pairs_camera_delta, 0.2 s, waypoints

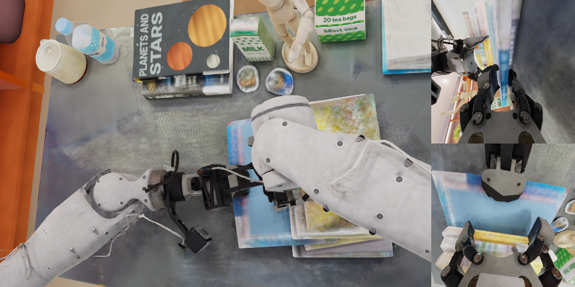R 98 55 704, 4 23 97, -21 -95 23, 120. L 54 70 734, 98 -10 -16, 17 17 97, 17. Camera 754, -38 -14 -91

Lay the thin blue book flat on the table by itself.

R: position x=-1 y=+0 z=+0 rotation rx=+0.0 ry=-0.2 rz=+0.0 | L: position x=-28 y=-2 z=+6 rotation rx=+0.2 ry=+0.4 rz=-0.7 grip=-17
